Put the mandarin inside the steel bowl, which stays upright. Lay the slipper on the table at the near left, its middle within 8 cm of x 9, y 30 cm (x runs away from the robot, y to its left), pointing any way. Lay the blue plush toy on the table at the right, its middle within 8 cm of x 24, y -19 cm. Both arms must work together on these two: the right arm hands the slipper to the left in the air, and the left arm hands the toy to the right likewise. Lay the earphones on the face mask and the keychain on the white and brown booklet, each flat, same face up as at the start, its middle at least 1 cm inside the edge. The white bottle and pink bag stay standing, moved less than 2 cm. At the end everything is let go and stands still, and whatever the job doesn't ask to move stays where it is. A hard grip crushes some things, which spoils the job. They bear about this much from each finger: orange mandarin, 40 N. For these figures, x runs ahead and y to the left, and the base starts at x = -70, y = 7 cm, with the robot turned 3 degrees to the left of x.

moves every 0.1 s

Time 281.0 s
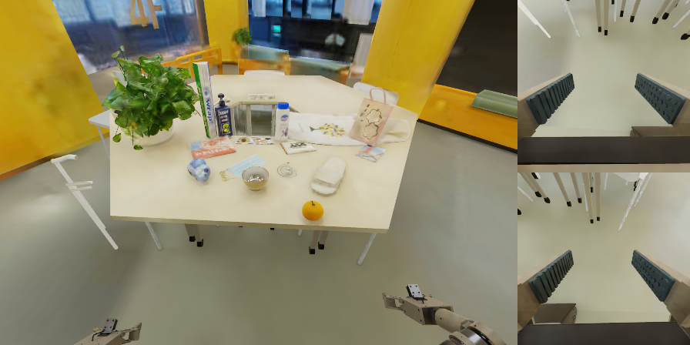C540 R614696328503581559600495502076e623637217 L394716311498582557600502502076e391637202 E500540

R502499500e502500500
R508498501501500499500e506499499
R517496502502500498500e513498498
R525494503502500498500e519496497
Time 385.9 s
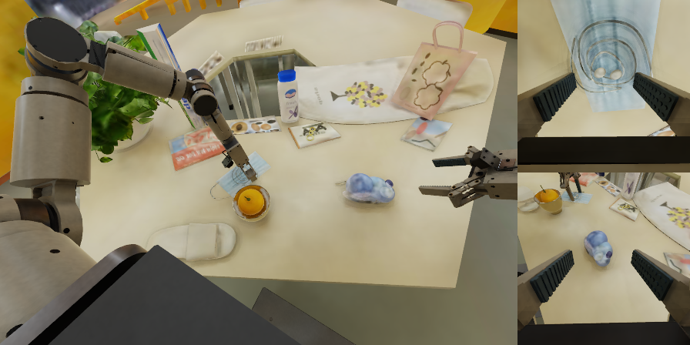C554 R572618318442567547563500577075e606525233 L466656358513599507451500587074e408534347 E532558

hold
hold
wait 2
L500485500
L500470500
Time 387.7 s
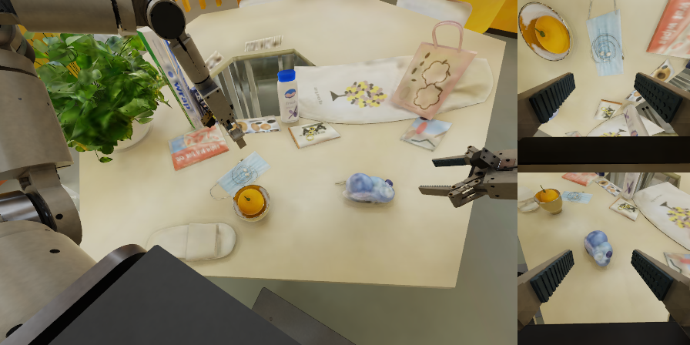C554 R572618318442567547563500577075e606525233 L466614358512599507451500587075e398514337 E532559

hold
hold
hold
hold
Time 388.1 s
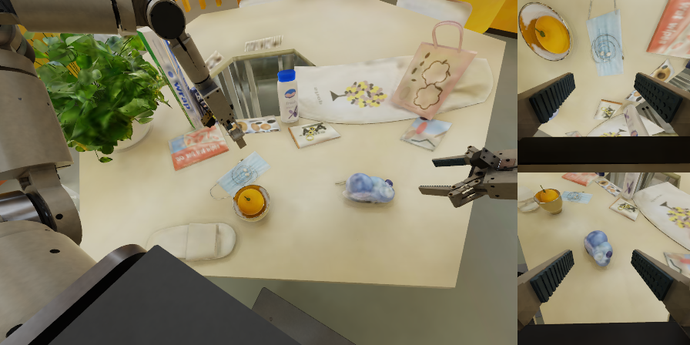C554 R572618318442567547563500577075e606525233 L466614358512599507451500587075e398514337 E532559

hold
hold
hold
hold
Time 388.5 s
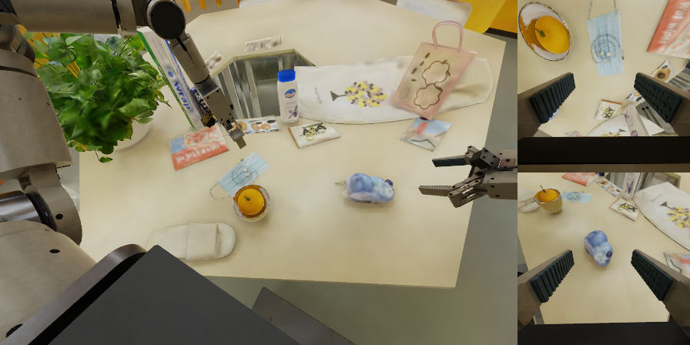C554 R572618318442567547563500577075e606525233 L466614358512599507451500587075e398514337 E532559

done
